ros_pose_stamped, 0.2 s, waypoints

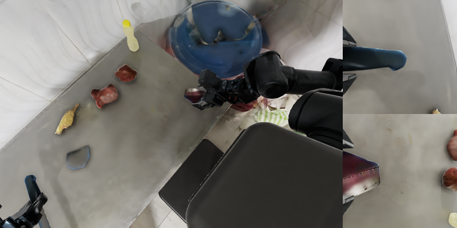R 280 -236 65, 56 24 -79, 40 -92 0, 69. L 463 463 57, 48 -14 -87, -27 -96 0, 41. Camera 192 28 763, 17 -19 -97, -75 -67 0
right_pose: {position: {x: 0.2804, y: -0.2355, z: 0.0654}, orientation: {x: -0.927, y: -0.194, z: -0.314, w: 0.064}}
right_gripper: {position: 0.0691}
left_pose: {position: {x: 0.4626, y: 0.4632, z: 0.0575}, orientation: {x: 0.958, y: -0.130, z: 0.255, w: 0.036}}
left_gripper: {position: 0.0406}

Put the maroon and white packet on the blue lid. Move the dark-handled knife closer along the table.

right_pose: {position: {x: 0.2840, y: -0.2595, z: 0.0723}, orientation: {x: -0.932, y: -0.162, z: -0.321, w: 0.052}}
right_gripper: {position: 0.0568}
left_pose: {position: {x: 0.4597, y: 0.4337, z: 0.0625}, orientation: {x: 0.951, y: -0.172, z: 0.253, w: 0.047}}
left_gripper: {position: 0.0201}
